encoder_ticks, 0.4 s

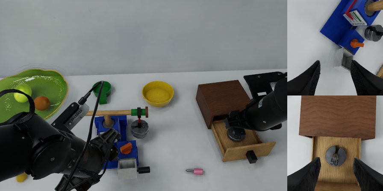R joints 14 96 -52 4 29 2, 352 -217 62, 39 5 -92, 14 -99 0, 55. L joints -35 81 -42 3 30 -84, 245 112 92, 34 -22 -91, 61 -69 39, 49. Camera 8 25 540, 69 0 -72, -3 -100 -3
2207,3145,1454,2094,2380,2065,55,1648,2973,1572,2084,2389,1096,49

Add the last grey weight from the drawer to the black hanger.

2257,3180,1478,1936,2312,2362,57,1648,2973,1572,2084,2389,1096,50
